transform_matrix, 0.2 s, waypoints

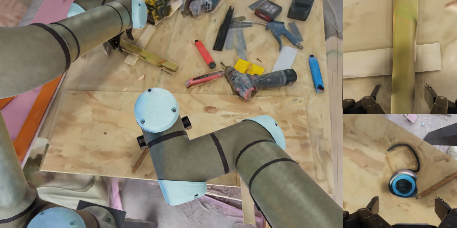R 301 87 123, 15 14 -98, -59 81 3, 87. L 689 367 40, 0 0 -100, -95 32 0, 70. Camera 96 -67 781, 38 21 -90, 22 -97 -13
right matrix: -0.792 -0.590 0.154 0.301 -0.573 0.807 0.145 0.087 -0.210 0.026 -0.977 0.123; gripper: 0.087
left matrix: -0.321 -0.947 -0.002 0.689 -0.947 0.321 -0.003 0.367 0.004 0.001 -1.000 0.040; gripper: 0.070

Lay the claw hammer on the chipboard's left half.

right matrix: -0.786 -0.599 0.153 0.301 -0.581 0.800 0.152 0.087 -0.213 0.031 -0.976 0.123
left matrix: -0.312 -0.950 -0.001 0.687 -0.950 0.312 -0.003 0.368 0.003 0.001 -1.000 0.031
